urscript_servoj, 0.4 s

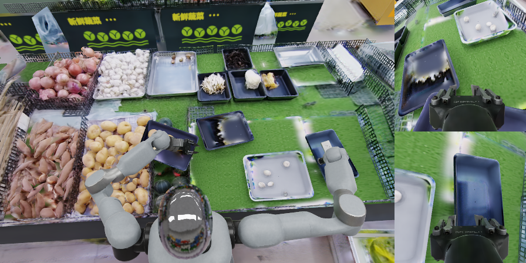R joints 34 6 -95 64 54 -37 -21, 422 -806 93, 34 -35 -87, 9 -91 40, 43. L joints 11 -54 38 -87 -13 19 49, 532 -61 113, 17 -69 -71, -93 14 -35, 35. Camera -128 -30 1363, 53 -2 -85, -6 -100 -1
servoj([0.5891, 0.0968, -1.6626, 1.1202, 0.9365, -0.6502, -0.3672]) # right
rq_move(147) # right
servoj([0.1894, -0.9408, 0.6701, -1.5257, -0.2342, 0.3326, 0.8542]) # left
rq_move(166) # left

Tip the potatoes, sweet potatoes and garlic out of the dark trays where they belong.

rq_move(145) # right
servoj([0.1993, -0.7193, 0.5714, -1.5828, -0.2702, 0.0859, 1.1055]) # left
rq_move(164) # left
